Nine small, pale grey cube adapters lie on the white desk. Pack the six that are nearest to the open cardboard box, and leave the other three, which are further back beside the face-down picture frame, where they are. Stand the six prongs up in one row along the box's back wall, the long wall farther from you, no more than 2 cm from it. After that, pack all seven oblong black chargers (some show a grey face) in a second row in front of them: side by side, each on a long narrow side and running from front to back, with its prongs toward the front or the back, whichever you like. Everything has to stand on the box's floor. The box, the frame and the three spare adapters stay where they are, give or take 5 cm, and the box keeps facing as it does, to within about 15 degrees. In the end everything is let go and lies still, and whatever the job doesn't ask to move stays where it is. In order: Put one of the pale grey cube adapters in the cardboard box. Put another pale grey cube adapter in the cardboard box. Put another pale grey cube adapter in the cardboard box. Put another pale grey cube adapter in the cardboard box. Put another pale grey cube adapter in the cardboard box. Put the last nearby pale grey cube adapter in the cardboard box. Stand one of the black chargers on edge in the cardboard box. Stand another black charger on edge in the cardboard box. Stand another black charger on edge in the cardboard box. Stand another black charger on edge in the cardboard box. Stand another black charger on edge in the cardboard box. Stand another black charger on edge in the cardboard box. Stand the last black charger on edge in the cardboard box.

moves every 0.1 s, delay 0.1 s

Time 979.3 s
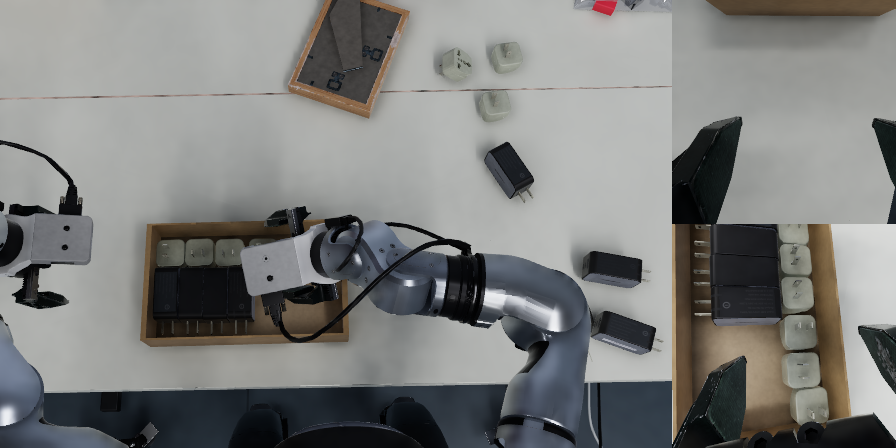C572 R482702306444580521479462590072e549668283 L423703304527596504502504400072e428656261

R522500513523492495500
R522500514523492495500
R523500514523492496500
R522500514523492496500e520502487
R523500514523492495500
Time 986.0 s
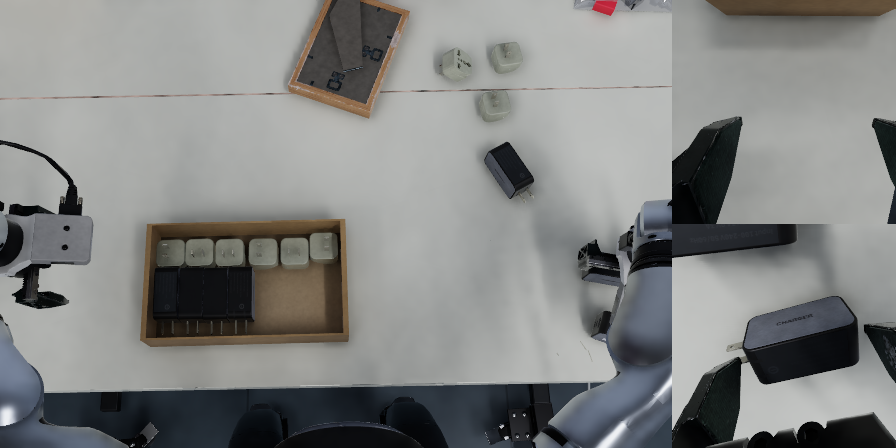C572 R587721306506599511402503519079e568659272 L423703304527596504502504400072e428656261

R498499501
hold
hold
R499499502
hold
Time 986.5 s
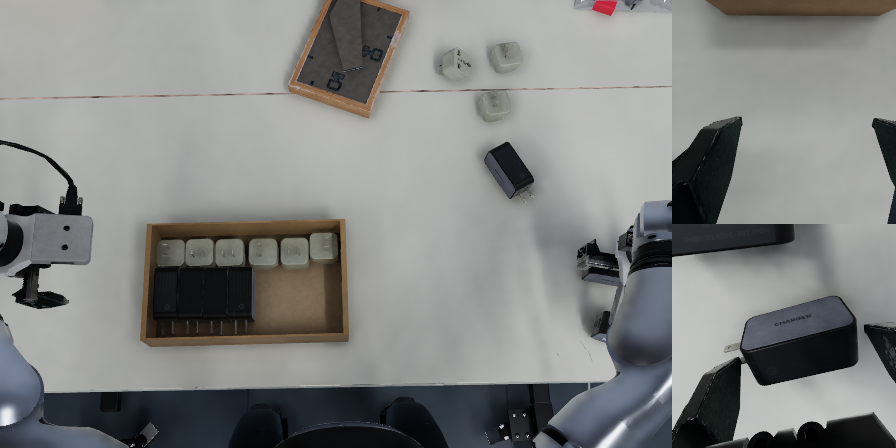C572 R587721306505599512402503519079e568659272 L423703304527596504502504400072e428656261

hold
hold
hold
R500500500500500500476
R501500500500500500476
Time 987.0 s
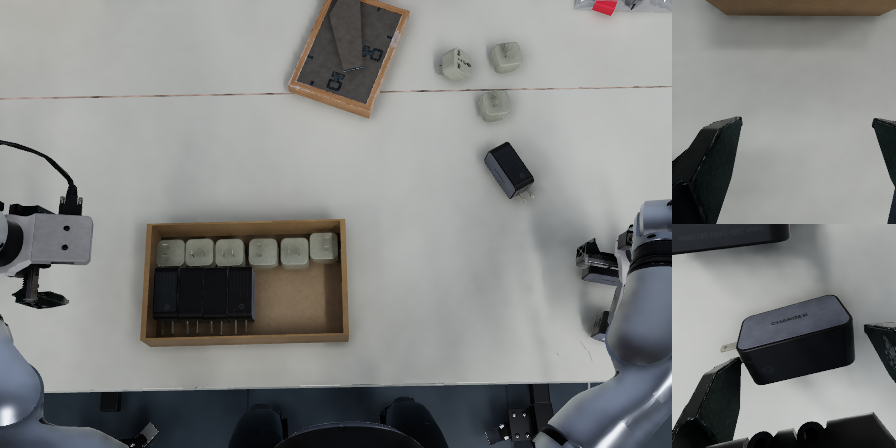C572 R586721307504599512402502519075e568659272 L423703304527596504502504400072e428656261

R501500500500500500487
R500500500500500500491
R501500499500500500491
R501500499500500500491
R500492500
R498483500501501500490
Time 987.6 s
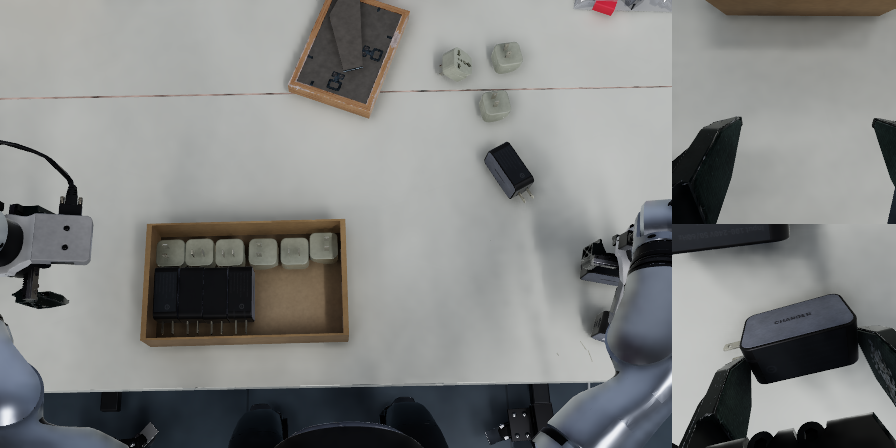C572 R586721307504599512402501519066e568659272 L423703304527596504502504400072e428656261

R487479505506502504490
R476482509510503507490
R461488516515504512490
R454491521518504513490
R451492523519504514490
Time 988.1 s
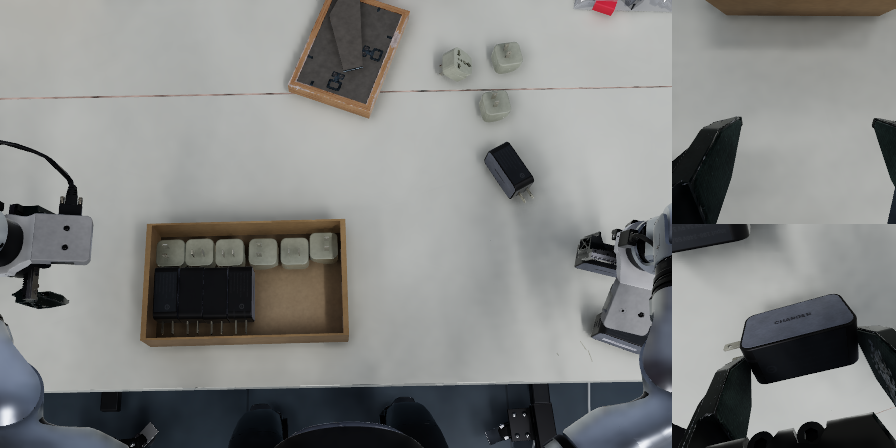C572 R581714309500597523403494524066e572654266 L423703304527596504502504400072e428656261

R449491524520504515490
R450490524520504515490
R452489524520504515490
R452488524520505514490
R453487524521505514490
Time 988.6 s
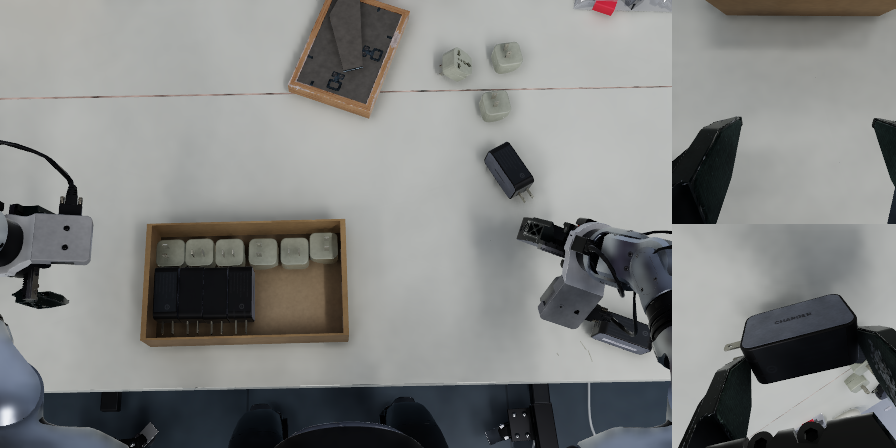C572 R564714315487587547408472526066e576654259 L423703304527596504502504400072e428656261

R454486523521506514490
R456484523520506514490
R456483521519507514490
R455483520517508514490
R456483516514510513490
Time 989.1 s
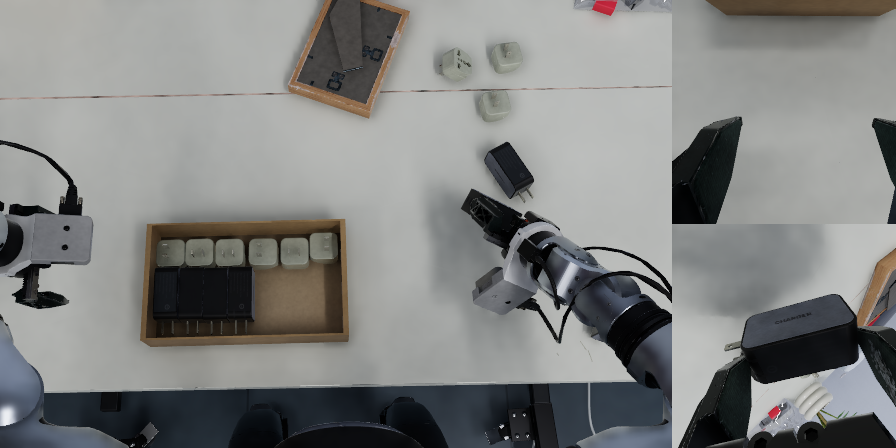C572 R547712322478570568416451524066e576658260 L423703304527596504502504400072e428656261

R457483513512512513490
R458483507507515512490
R458483503503516511490
R461482498498518510490e481520522
R464483494494519509490e476519524
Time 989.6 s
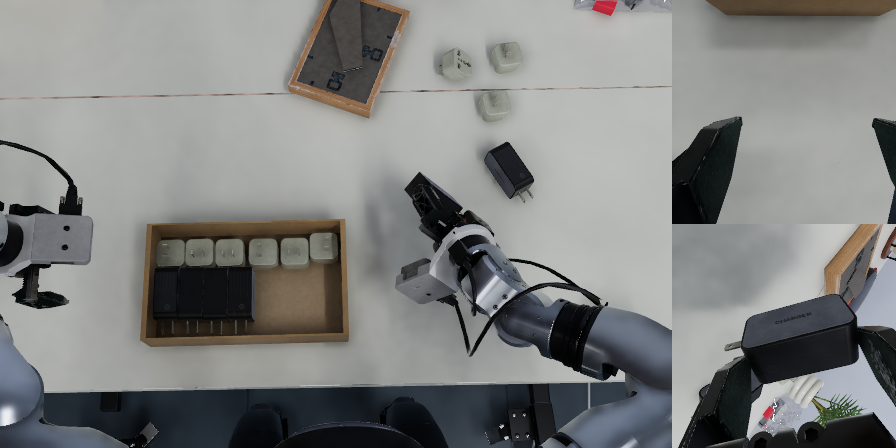C572 R528710324484562577429438534066e571665268 L423703304527596504502504400072e428656261

R468481492491519508490
R471482490490518507490
R476485487487517506490
R478488484485516506490
R481490484483516506490
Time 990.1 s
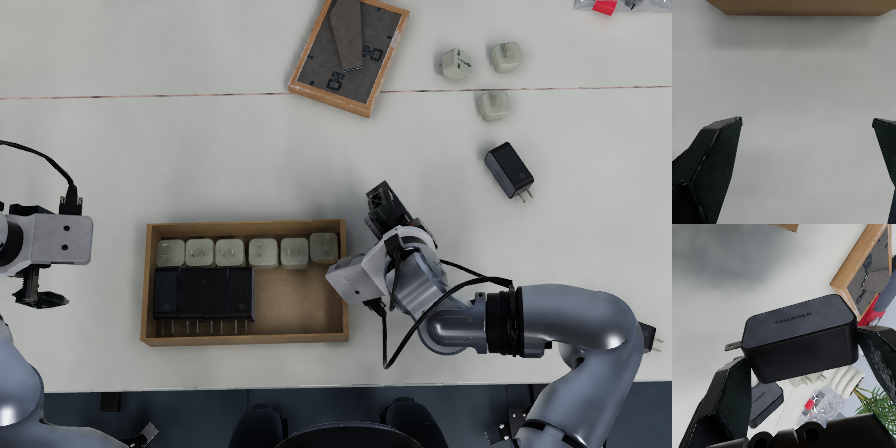C572 R515706319500574567445444562066e558669278 L423703304527596504502504400072e428656261

R482491483483516506490
R482492483483516506490
R481491482482515506490
R481492482482515505490e473481508
R481492482482515505490e474479506
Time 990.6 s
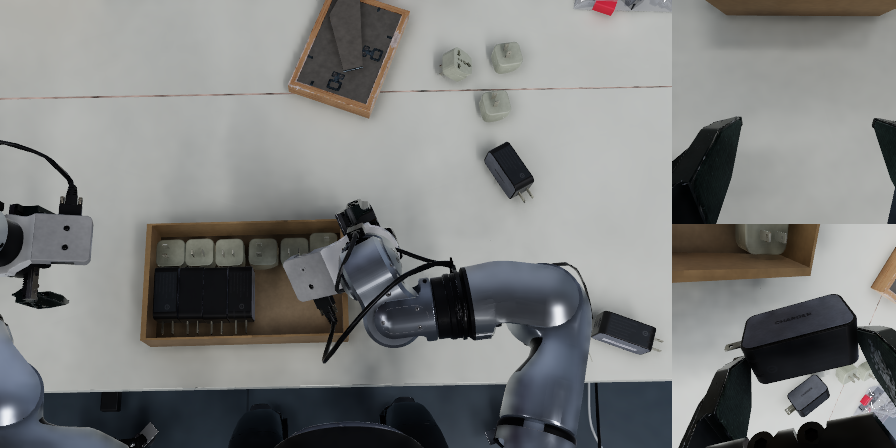C572 R508703312509588548461459583066e547666284 L423703304527596504502504400072e428656261

R482494481481515505490
R482497480480515505490
R480495480480514505490
R478493481481514506490
R481500483484513505490
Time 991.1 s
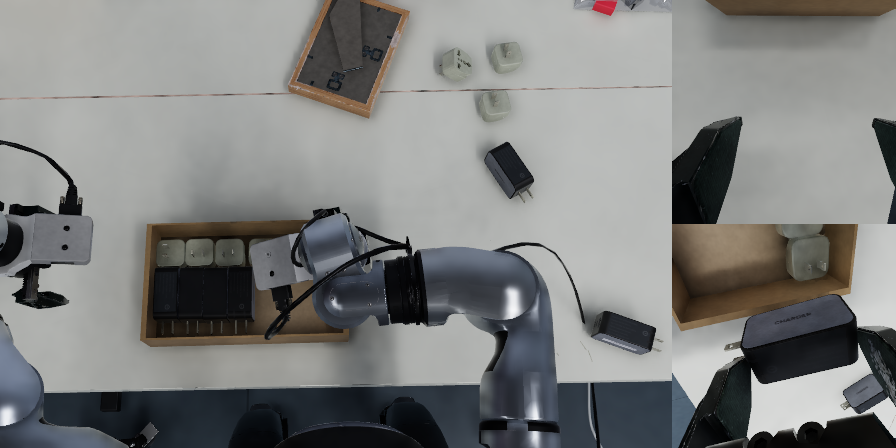C572 R501701305514598517485485598066e535660285 L423703304527596504502504400072e428656261

R484506485487510505490
R487508488489508504490
R491505492492505504490e493497499
R493505495496502503490e496495499
R496506496498500502490
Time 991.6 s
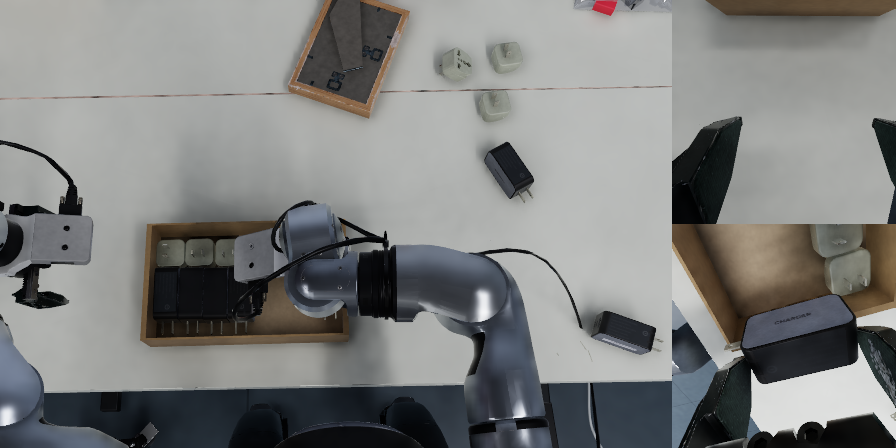C572 R496704301512599500499500600066e529660285 L423703304527596504502504400072e428656261

R496507497
R496507498
R496507498
R496507498
R495503499e499497500
